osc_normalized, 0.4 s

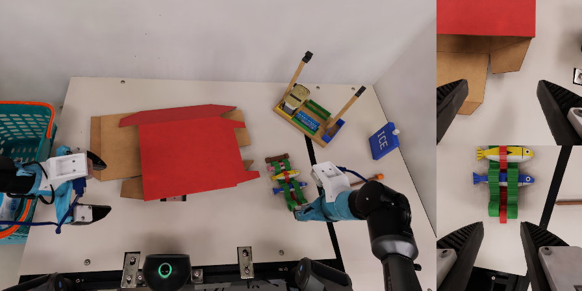R 164 -315 68, 22 7 -97, 24 -97 -1, 50. L 221 200 89, 16 -59 -79, -98 -19 -5, 92. Camera 2 -1 711, 47 -12 -88, -5 -99 10

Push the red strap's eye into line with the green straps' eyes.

[0.003, 0.001, -0.002, 0.000, 0.000, 0.000, -0.09, 0.000, 0.000, 0.000, 0.000, 0.000, 0.000, -1.00]
